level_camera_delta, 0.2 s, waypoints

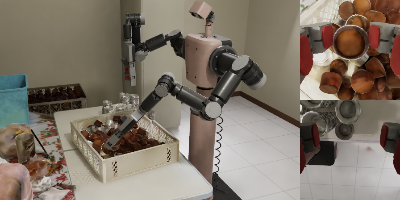R -134 669 2178, 2 100 0, -35 1 94, 106. L -185 759 1487, -57 75 34, 45 -6 89, 55. Camera 886, 0 34 94, 100 0 0

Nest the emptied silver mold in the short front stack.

R500500500500500500500 L507484506500500500499
